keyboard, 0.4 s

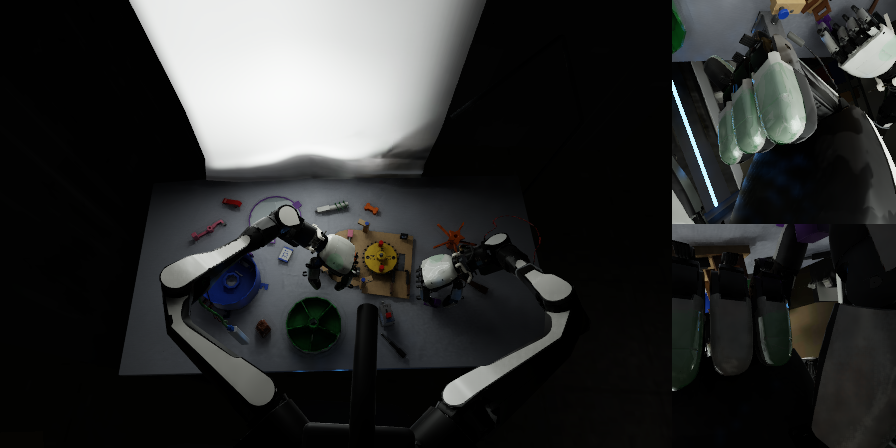R 285 1188 306, -9 50 -86, 97 -14 -18, 22, tips 44 94 64, 48 50 72, 19 76 -1, 32 72 -13, 47 73 -29. L -25 1099 330, -15 75 -64, 99 13 -7, 35, tips 14 -101 67, 19 -43 74, 9 -76 -4, 27 -74 -14, 44 -77 -30. Camera 1209, 0 91 42, 100 0 0

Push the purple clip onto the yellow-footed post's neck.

R> a1 i13 e1 j1 z7 L> z5
